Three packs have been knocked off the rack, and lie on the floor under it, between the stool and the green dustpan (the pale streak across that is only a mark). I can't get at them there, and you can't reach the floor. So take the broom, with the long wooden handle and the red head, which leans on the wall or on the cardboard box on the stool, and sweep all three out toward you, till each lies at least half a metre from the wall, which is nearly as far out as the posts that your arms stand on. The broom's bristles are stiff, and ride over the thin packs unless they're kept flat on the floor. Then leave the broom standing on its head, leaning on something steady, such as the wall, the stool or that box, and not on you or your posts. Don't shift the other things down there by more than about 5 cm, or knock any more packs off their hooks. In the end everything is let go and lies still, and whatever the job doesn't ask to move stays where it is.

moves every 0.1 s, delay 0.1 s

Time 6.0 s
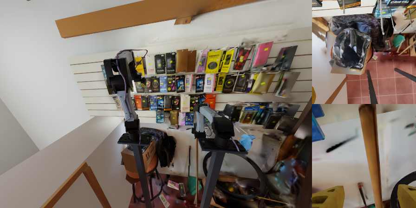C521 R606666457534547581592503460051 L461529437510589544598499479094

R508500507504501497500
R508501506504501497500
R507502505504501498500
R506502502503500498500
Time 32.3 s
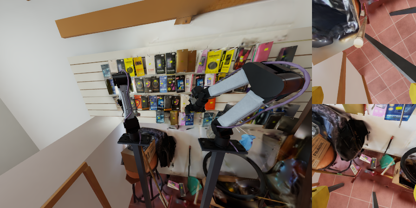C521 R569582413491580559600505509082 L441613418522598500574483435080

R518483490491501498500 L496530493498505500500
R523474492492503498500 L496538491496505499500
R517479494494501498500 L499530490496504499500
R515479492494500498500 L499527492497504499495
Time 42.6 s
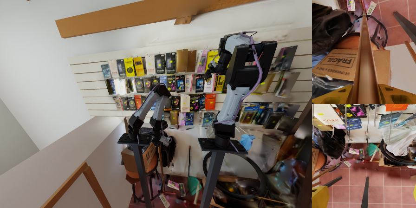C521 R602524412505587549599503484082 L493652398504599515462515409022

L507499519511503495490
L507497517509503496490
L507497516508503496490
L507498515508502496490
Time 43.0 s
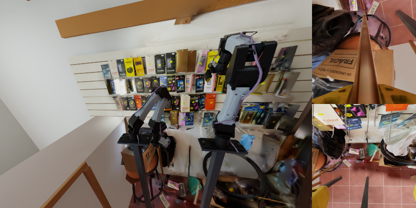C521 R602524412505587549599503484082 L491655398505598517459517411022

L509497517508502495490
L509497516508501495490
L510496515507501494490
L510496515507501494490
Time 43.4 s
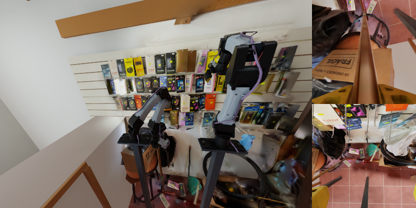C521 R602524412505587549599503484082 L489656397504599516457516411022

L511495516507501494490
L512494517507501494490
L513494517507500494490
L514493517508500494490
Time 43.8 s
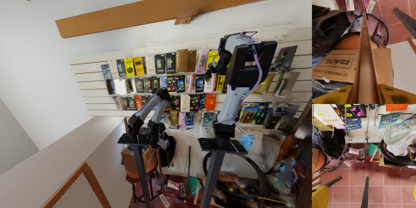C521 R602524412505587549599503484082 L489657396504599515456515411022

L514493517508500494490
L513493517508500494490
L513494517507500495490
L512495516507500495490
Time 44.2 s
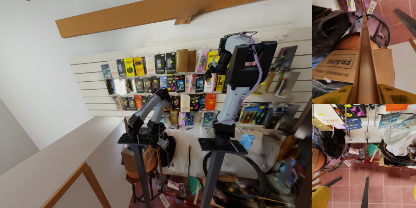C521 R602524412505587549599503484082 L489656397505599516456517412022

L511495513506500496490
L509496511505500497490
L506497508503500498490
L504498504
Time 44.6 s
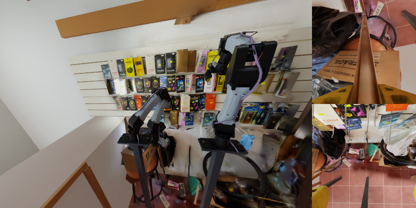C521 R602524412505587549599503484082 L491656400508597521457522413022

hold
hold
L498501497
L498501496
